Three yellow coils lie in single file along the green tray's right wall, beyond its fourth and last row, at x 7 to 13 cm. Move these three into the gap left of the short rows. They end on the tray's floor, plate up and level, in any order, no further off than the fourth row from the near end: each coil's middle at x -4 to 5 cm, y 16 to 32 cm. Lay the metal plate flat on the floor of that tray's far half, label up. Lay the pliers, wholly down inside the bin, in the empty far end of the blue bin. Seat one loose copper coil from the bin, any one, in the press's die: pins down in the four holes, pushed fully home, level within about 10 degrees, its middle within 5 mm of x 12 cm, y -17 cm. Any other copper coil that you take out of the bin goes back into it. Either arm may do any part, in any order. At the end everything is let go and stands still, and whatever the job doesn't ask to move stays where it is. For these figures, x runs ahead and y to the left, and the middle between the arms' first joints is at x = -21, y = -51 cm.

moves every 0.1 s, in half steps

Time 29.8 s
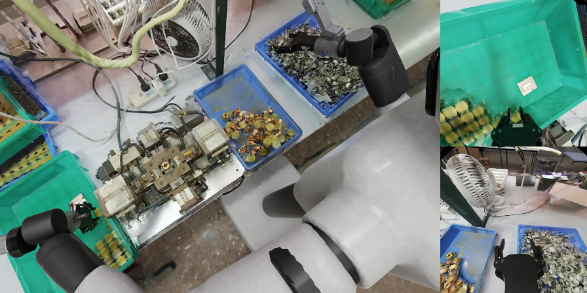C572 R555655399447559561575498567071e637647302 L396687252488598514468482593025e473609204

L472480408498480502490e517502476
L476498391500474502490
L478504375498472502490
L476500373496472504490
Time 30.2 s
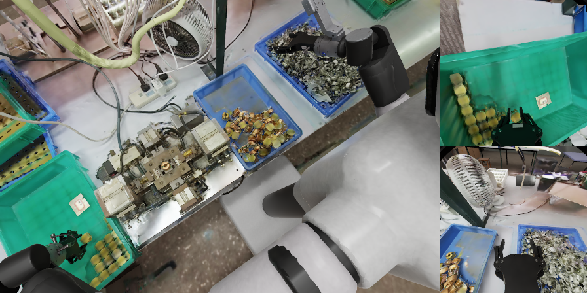C572 R555655399447559561575498567071e637647302 L391686231484598512452482586025e476608199

L483516403498480504490e517520494
L491534433498488502490e513532510
L502542478504492498490
L501532492
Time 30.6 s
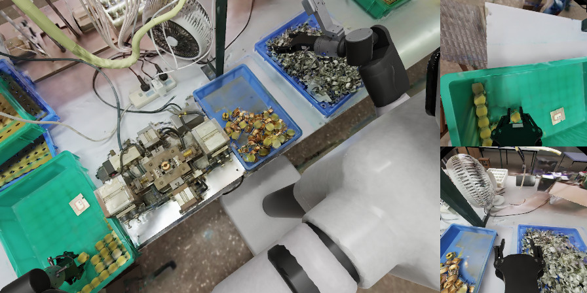C572 R555655399447559561575498567071e637647302 L389691219482598509446483582025e478611199

L500518500
L502508500
hold
hold
hold
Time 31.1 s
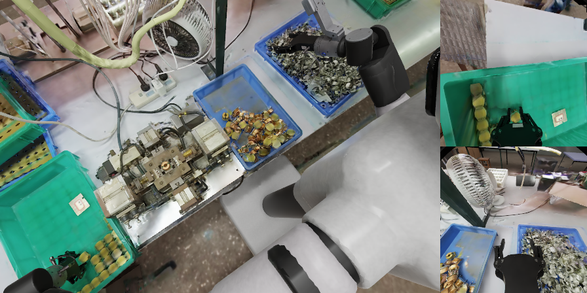C572 R555655399447559561575498567071e637647302 L389693219482598509445482582025e478612200

L500502500500500500514
L500502500500500500512
L500502500500500500508
hold
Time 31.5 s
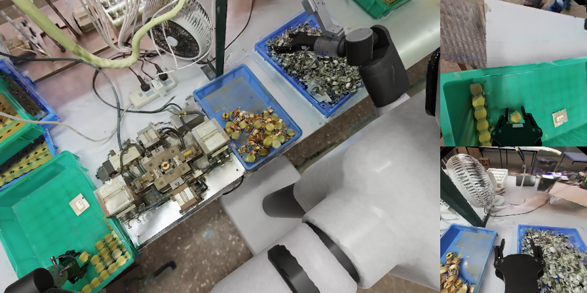C572 R555655399447559561575498567071e637647302 L389693219482598509445482582036e478612200

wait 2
L500482500
L500464500
L505456523500508500500
L515458546500514500500
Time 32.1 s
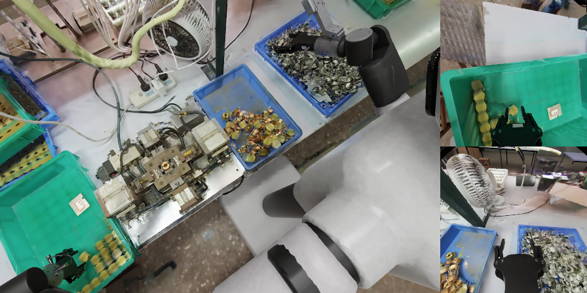C572 R555655399447559561575498567071e637647302 L391687222483598510448482584036e478611199

L529476580500522500500e508516505
L539494601500528498500e504522515
L540504607502528496500
L535500597502526498500
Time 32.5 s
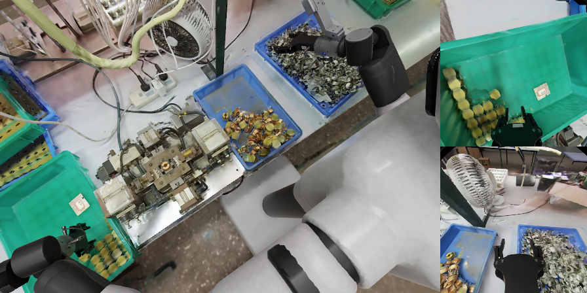C572 R555655399447559561575498567071e637647302 L398686241487598513463483591036e479614200

L526500569502518498500
L519500548502512498500
L507500523500506500500
L503500510e494490495
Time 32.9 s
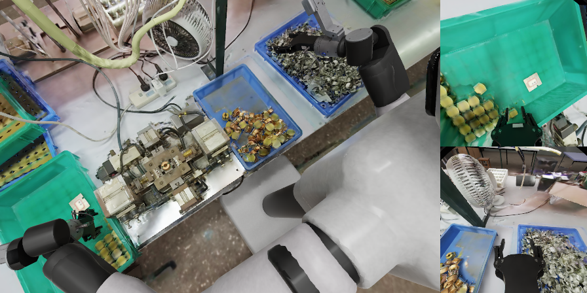C572 R555655399447559561575498567071e637647302 L401686249489598515470482594036e478615202

Le497490494
L498496496
hold
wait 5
L502516498
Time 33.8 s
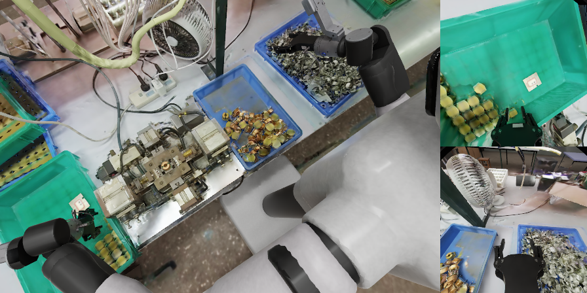C572 R555655399447559561575498567071e637647302 L401686249488598515470483594036e478614202

L502532498
L506542499
L508538501
L514522504
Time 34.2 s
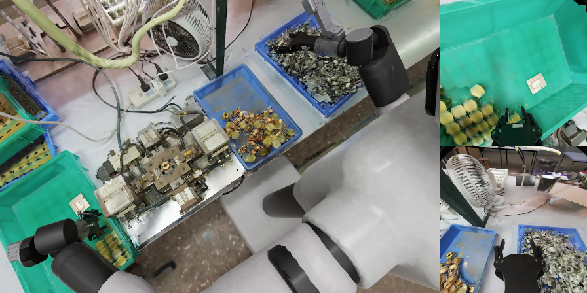C572 R555655399447559561575498567071e637647302 L401692248488598514470483594036e479616202

L519510506
L513504506
L508504503
L504502500500500500478
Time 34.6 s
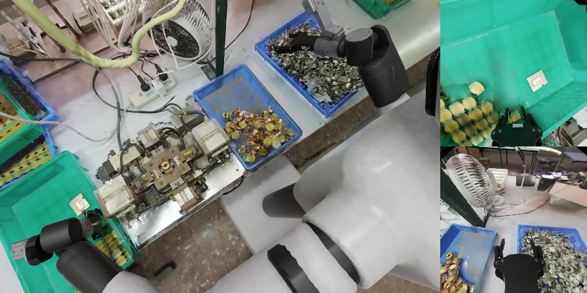C572 R555655399447559561575498567071e637647302 L403693249488598514470483594036e480616202

L504502502500500498478
L502504502500500498486
L502504502502500500490
L502504502500500500490
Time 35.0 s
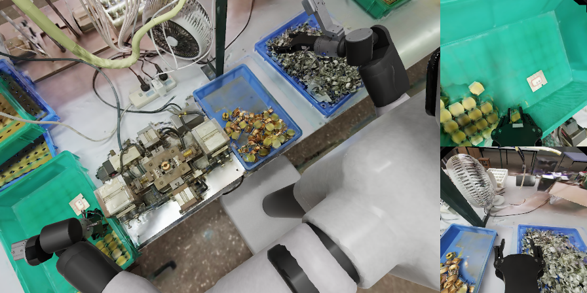C572 R555655399447559561575498567071e637647302 L403693249488598515470482594024e480616202

L504504500500500498490
L504502500
hold
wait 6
L496484504
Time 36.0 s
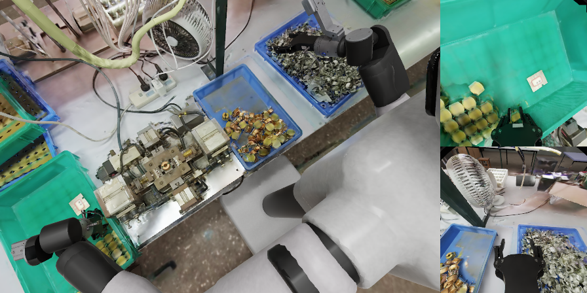C572 R555655399447559561575498567071e637647302 L403692249489598514470483594024e480616202

L487464505
L473456475500494502490
L462460441499486506490
L461478395497478506490
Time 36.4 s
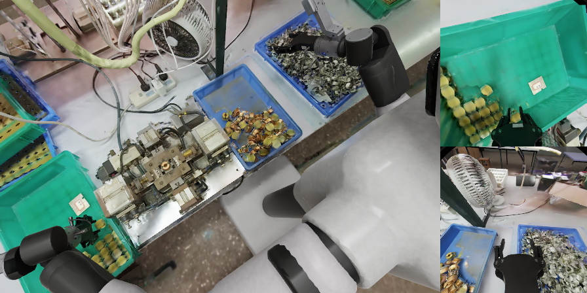C572 R555655399447559561575498567071e637647302 L400686244488598514466483593024e479614200

L464492375498474504490
L465498365498474504490
L465498367498474504490
L472512392498478502490
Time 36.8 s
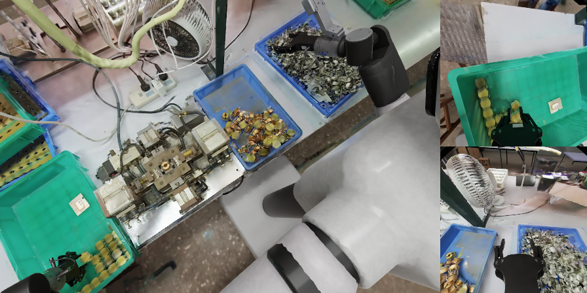C572 R555655399447559561575498567071e637647302 L393687217483598511449482584024e481611195

L479526419498484502490
L491532457498492502490
L496530483e498518516
L496518498e500516514
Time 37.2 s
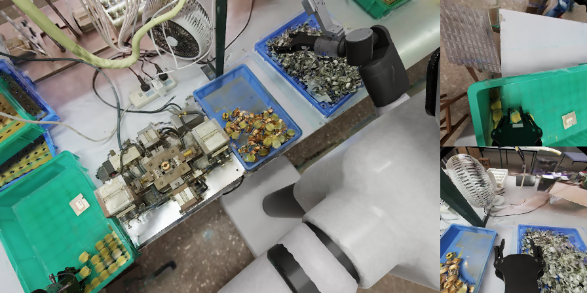C572 R555655399447559561575498567071e637647302 L391692209482598508446483582024e481612196

L497506506
L502504500
L502504500
L502504500
L502504500
L502504500
L502504500
L502504500500500500514
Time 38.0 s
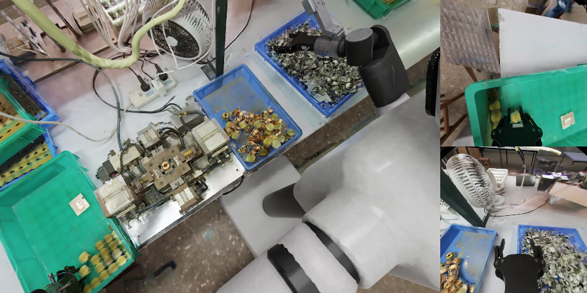C572 R555655399447559561575498567071e637647302 L391693209482598509445483582025e481612197

L502504500500500500513
L500502498500500500509
L496498498
L498498498
L498498498
L496476498
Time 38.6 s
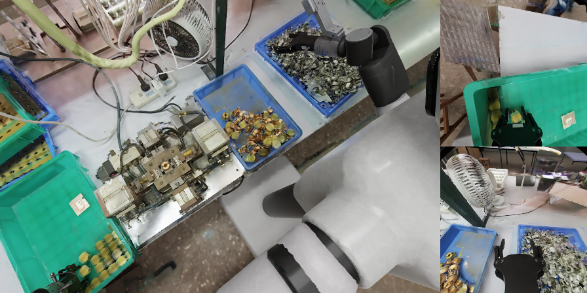C572 R555655399447559561575498567071e637647302 L391693209482598509445483582035e481612196

L496456498
L506452533500508500500
L521460567500516500500
L537482599502524500500
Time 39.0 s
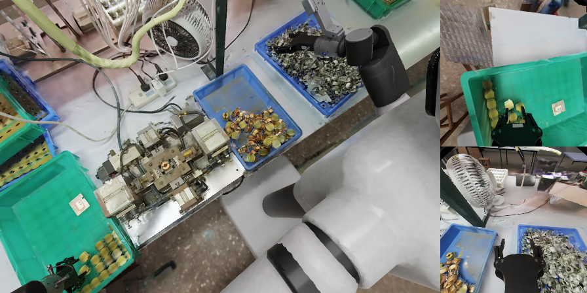C572 R555655399447559561575498567071e637647302 L394685218484598510451483586036e482612195

L548498614502528498500
L550504614502526496500
L544500610502524498500
L531498582502518500500
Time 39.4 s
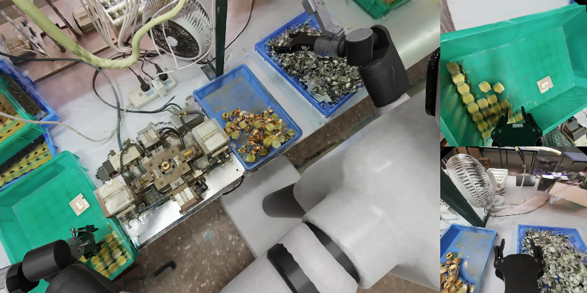C572 R555655399447559561575498567071e637647302 L404686239488598513466483593036e483615196

L522498559502514500500e488486499
L509498527500506500500e489482495
L500498504
hold
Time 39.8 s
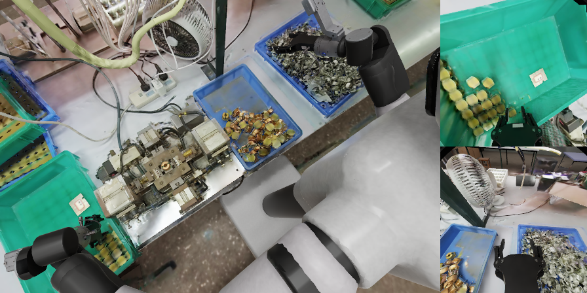C572 R555655399447559561575498567071e637647302 L406686245489598514470483594036e482614196

L498496500
L496494500
L496494500
L496496500
hold
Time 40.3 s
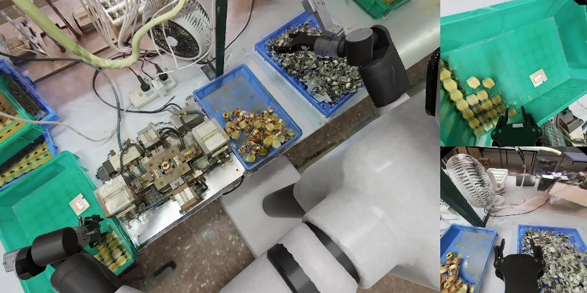C572 R555655399447559561575498567071e637647302 L406686244488598514470483594036e482614196

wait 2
L494516501
L485532504
L494538501
L502534500
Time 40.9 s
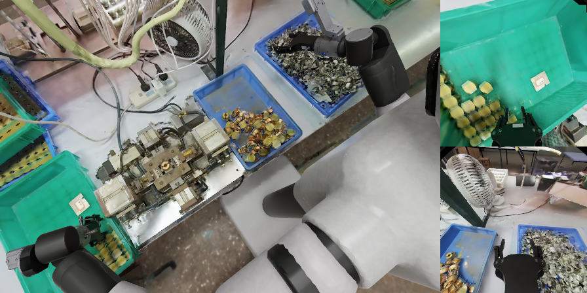C572 R555655399447559561575498567071e637647302 L404691244488598514470483594036e481615198

L513522495
L521512492
L523506496
L524506501
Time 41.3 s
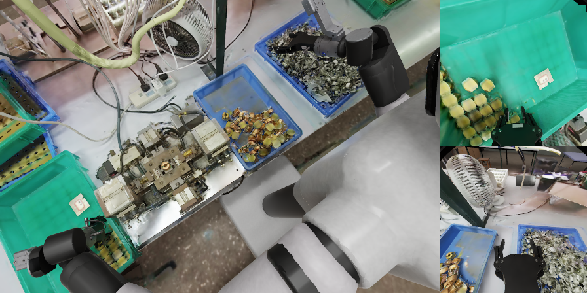C572 R555655399447559561575498567071e637647302 L407692244488598514470483594036e483615197

L516504502
L508504501
L504504500500500498477
L504504500500500498477
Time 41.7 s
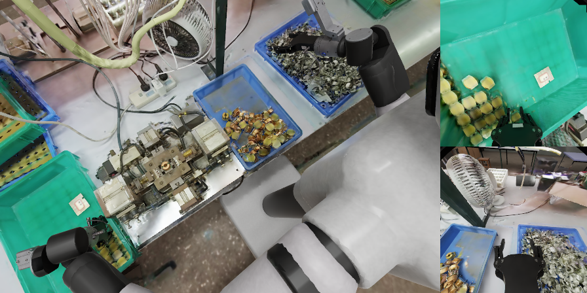C572 R555655399447559561575498567071e637647302 L408693244488598514470483594027e484616196

L504504500500500500486
L504504500500500500489
L504504500500500498489
L502502500500500498489
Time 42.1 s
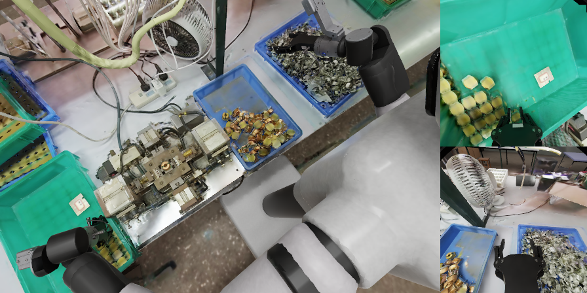C572 R555655399447559561575498567071e637647302 L408693244488598514470483594025e484616196

hold
hold
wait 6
L496484502
L487464505
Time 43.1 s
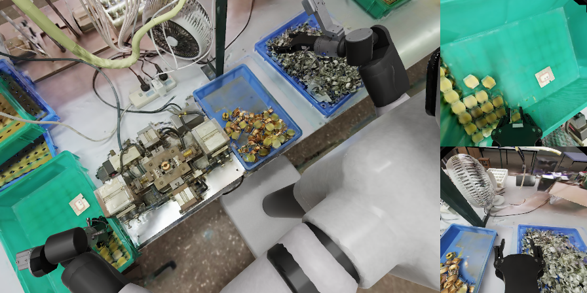C572 R555655399447559561575498567071e637647302 L408691244490599513470484594025e483615196

L462456484502494502490
L440458457501488506490
L426476421499478506490
L418488406500474504490
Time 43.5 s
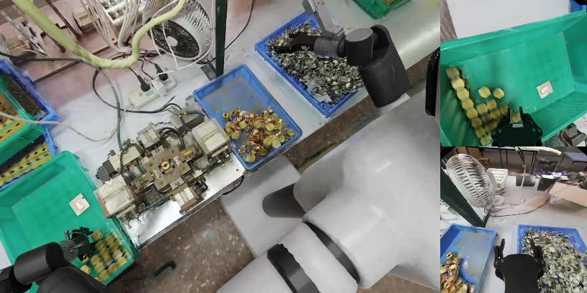C572 R555655399447559561575498567071e637647302 L397686233487598513461483590025e479611197

L417494396498472504490
L417494396498472504490
L439510419500480504490
L456522441500486504490e473498539
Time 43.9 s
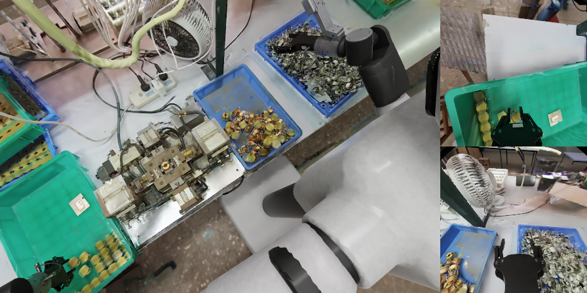C572 R555655399447559561575498567071e637647302 L383688214483598508448484584025e473607202

L481532472500492502490e484508532
L494532499504494500490
L498518502
L498504502
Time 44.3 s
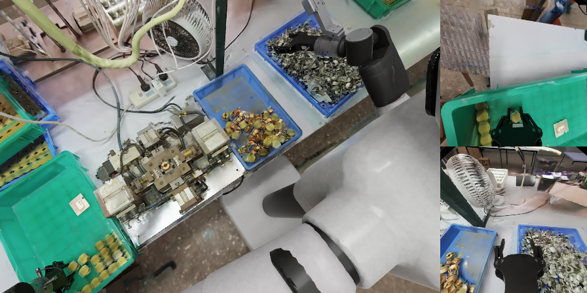C572 R555655399447559561575498567071e637647302 L382693212482598509445483582025e471608206

hold
L502504500
L502504500
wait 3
L502502500500500500514
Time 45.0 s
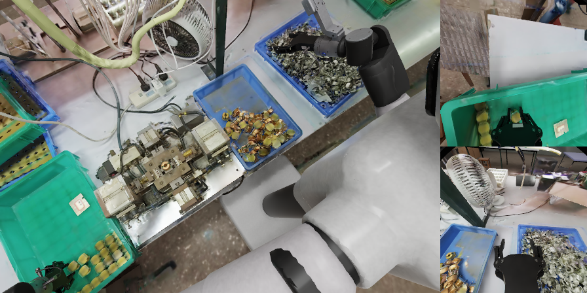C572 R555655399447559561575498567071e637647302 L382693212482598509445483582026e471608207

L502502500500500500512
L502502500500500500509
hold
hold
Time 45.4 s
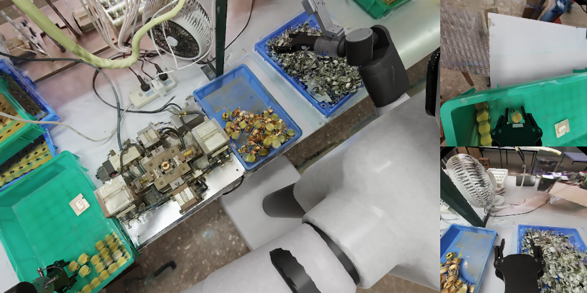C572 R555655399447559561575498567071e637647302 L382693212482598509445483582036e471608206

hold
L498480500
L498464500
L501440506498510504534
L513428513497518506534
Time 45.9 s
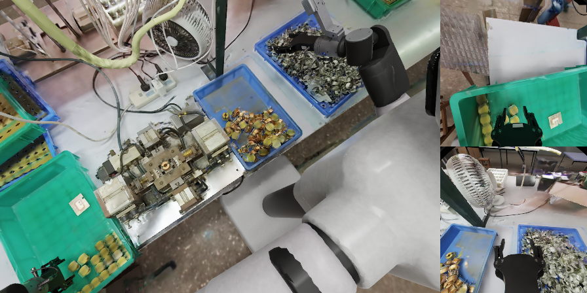C572 R555655399447559561575498567071e637647302 L383685214482598510449482584057e474607202

L531430526495530508522
L546438535495542509505
L550450538495542509500
L549456532495536509500
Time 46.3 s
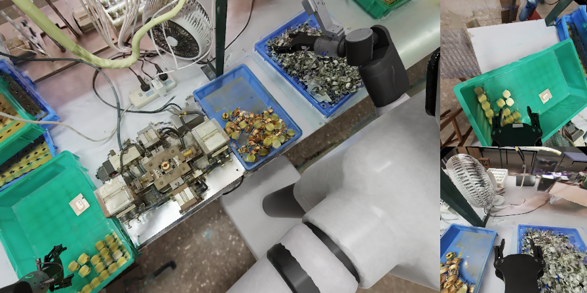C572 R555655399447559561575498567071e637647302 L390674221479597512471482594070e481607192

L533468526497528508500
L522478519497518506500e513470471
L511490507498508502500e502468478
L504496496496504500500
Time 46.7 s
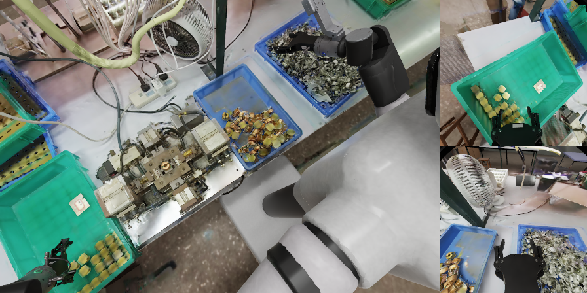C572 R555655399447559561575498567071e637647302 L396669225477596514485482597070e485604187

hold
hold
hold
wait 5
R481498488498494498468
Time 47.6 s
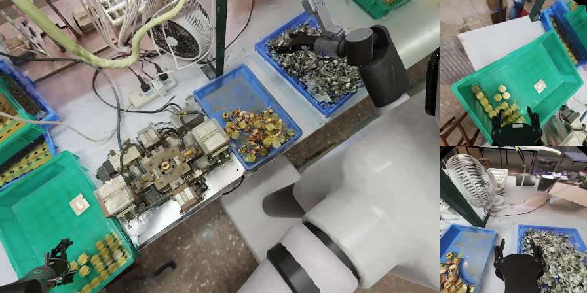C572 R554655399447560560574498567065e637646303 L396669225477596514485483597070e485604187

R464496478496488496468
R430488458493476491479
R410484446491470487495
R392478440491464487500
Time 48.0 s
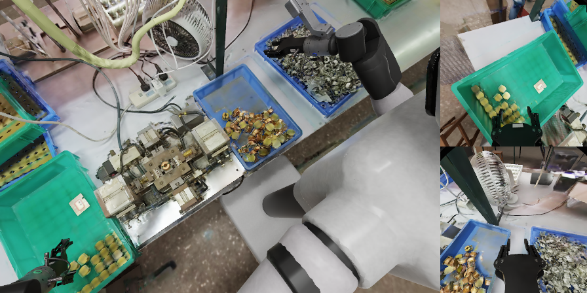C572 R540653390441565548563501577039e636644316 L396669225477596514485483597070e485604187

R391488433491460477500e521408706
R378490420489454473500e479396705
R374492417489452471500e440388691
R376492424495468477500e400432622
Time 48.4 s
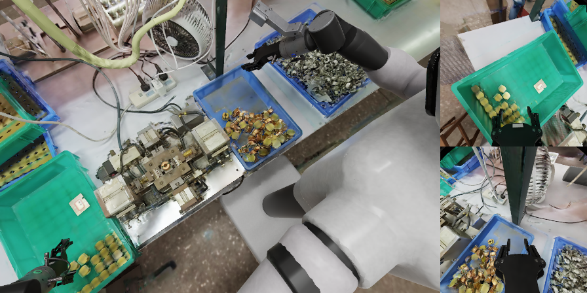C572 R519652374440575526542502591039e632632342 L396669225477596514485483597070e485604187

R380488436503490488500e376480546
R380492422
R387502415500500502500
R389506415498502502500
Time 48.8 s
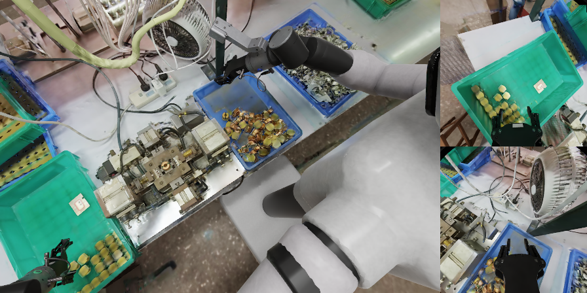C572 R496652360442577527542499591039e608632344 L396669225477596514485483597070e485604187

R389506413498504500500e392490478
R391512417e397476482
R394516424502502500500
R407534433500510500500
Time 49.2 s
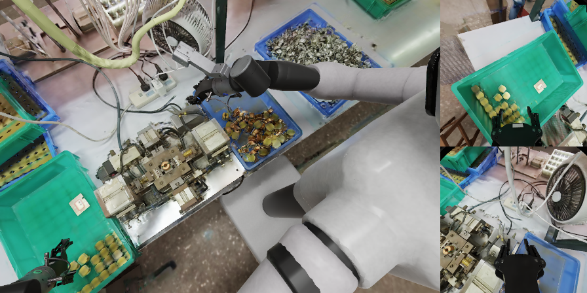C572 R475656345443576530546500589039e588629338 L396669225477596514485483597070e485604187

R417548436500512500500
R441544453500510498500e444478476
R461532467500506498500e461476492
R481512494
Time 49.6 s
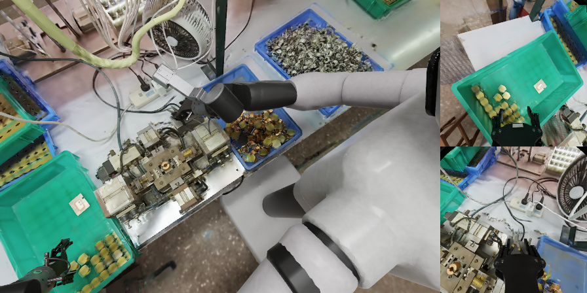C572 R464663337445577533552500586039e578626332 L396669225477596514485483597070e485604187

R494504497
hold
hold
R498506502500502502500
R498510504
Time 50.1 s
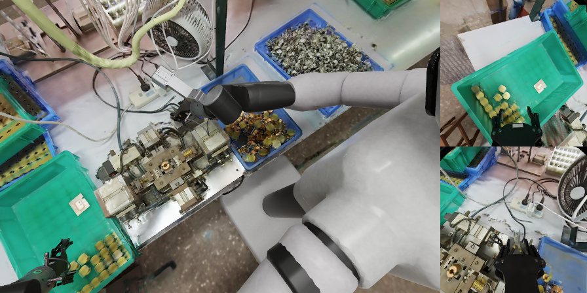C572 R463664337445576534552500585039e577626332 L396669225477596514485483597070e485604187

R500514502500502500500
R500516502
R500518500e496488514
R500514498e496484518
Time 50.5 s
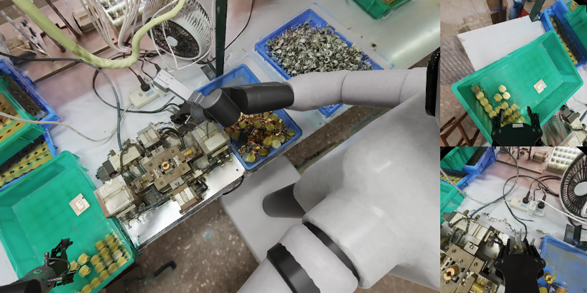C572 R463667337445576533553501585039e577625333 L396669225477596514485483597070e485604187

R501508508
R501512506
R502512502
R502512502
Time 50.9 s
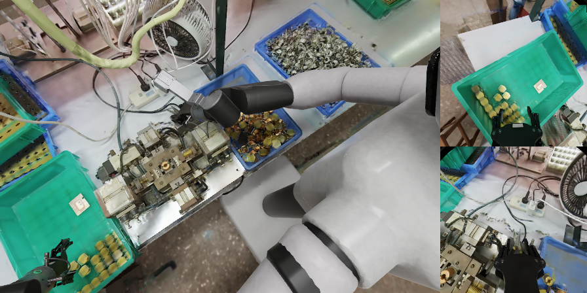C572 R463668337445576534553500585039e577624334 L396669225477596514485483597070e485604187

R502516500e497488512
R502514500e496486514
R500500500500500500500
hold
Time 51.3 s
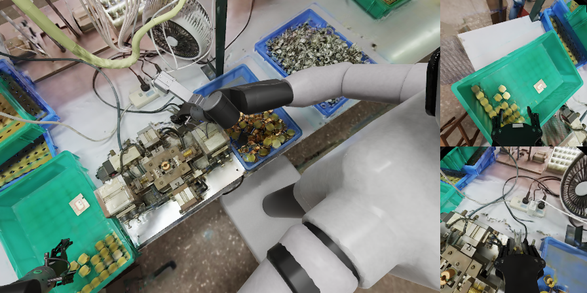C572 R462669337444576534553501585039e577623336 L396669225477596514485483597070e485604187

hold
hold
R500502500500500500467
R500502500500500500467
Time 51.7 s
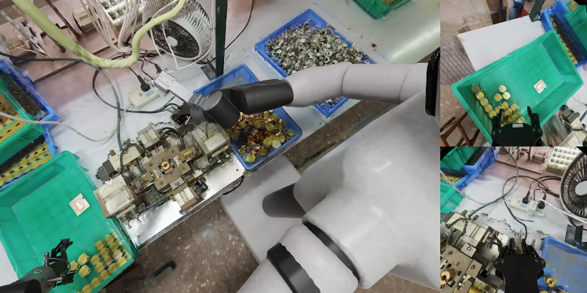C572 R462669337444576534553501585023e577623336 L396669225477596514485483597070e485604187

R500500500500500500480
R500500500500500500486
R500502500500500500486
R500500500500500500486
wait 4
R499480506
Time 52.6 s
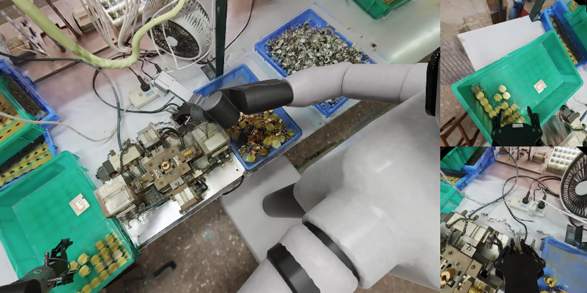C572 R463669337444576534553501585021e577622337 L396669225477596514485483597070e485604187

R499460510
R511446523502488502490
R529446531502478502490
R556470553502466500490
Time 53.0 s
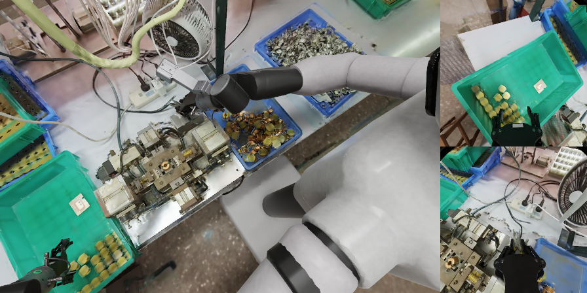C572 R467661340441576526542502591021e583620344 L396669225477596514485483597070e485604187

R572488556502454502490e608466597
R587502568504454500490
R589506566504454498490
R583516566504452500490
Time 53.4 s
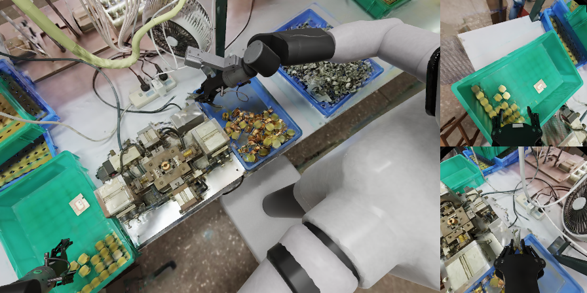C572 R481662349435576505511503599021e603612360 L396669225477596514485483597070e485604187

R581526567504452498490
R577554569504456498490
R568572572504462498490
R558594559502470496490
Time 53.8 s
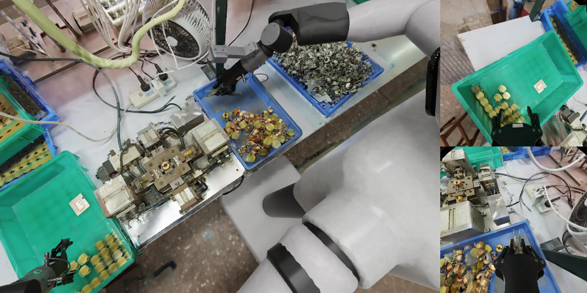C572 R495672360436575483477501597021e616601367 L396669225477596514485483597070e485604187

R543600549502474498490
R521590525500486498490e484536484
R507580507e482544480
R495550491
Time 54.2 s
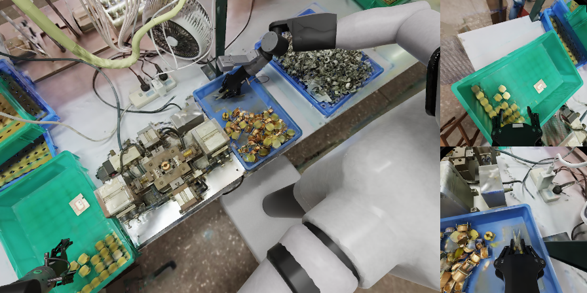C572 R501691366439576477466501594021e613606364 L396669225477596514485483597070e485604187

R496534496
R496514498
R498504496
R496498498
